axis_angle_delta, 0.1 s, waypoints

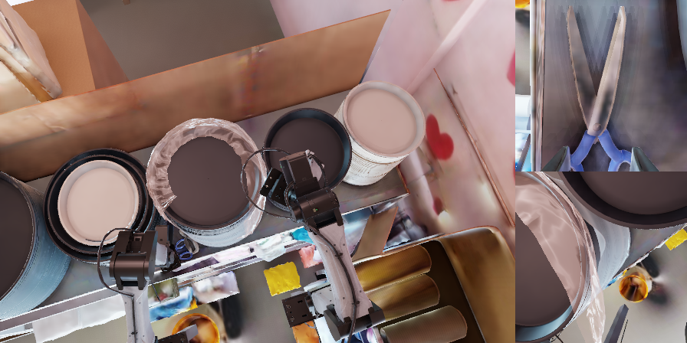R 293 -222 543, 37 9 -92, -61 -72 -32, 97. L 290 179 45, 12 7 -99, 98 14 13, 35. Camera 95 -90 1545, 26 -8 -96, -29 -96 0

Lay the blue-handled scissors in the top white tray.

right position: -0.1 0.0 -0.1; rotation: -0.08 0.49 -0.87 0.7; gripper: 9.8
left position: 0.4 -0.4 -0.9; rotation: -0.38 -0.66 -0.65 1.2; gripper: 3.5
